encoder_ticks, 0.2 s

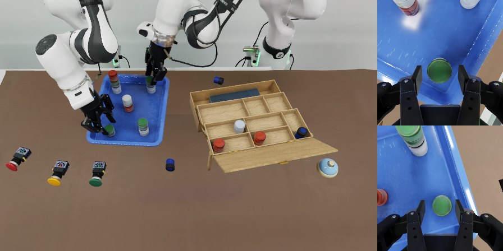R joints 10 -5 2 -149 37 152 -87, 457 -279 40, 13 32 -94, 93 -36 0, 53. L joints -28 9 -41 -132 17 159 -12, 254 -140 70, 14 -31 -94, -91 -40 0, 53. Camera 1050 -25 873, -58 2 -81, 2 100 1
2159,1992,2066,350,2464,3780,1054,53,1730,2153,1581,544,2239,3853,1916,53

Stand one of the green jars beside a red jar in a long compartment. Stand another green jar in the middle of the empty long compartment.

2160,1996,2065,355,2464,3780,1054,53,1730,2155,1581,550,2239,3849,1916,53
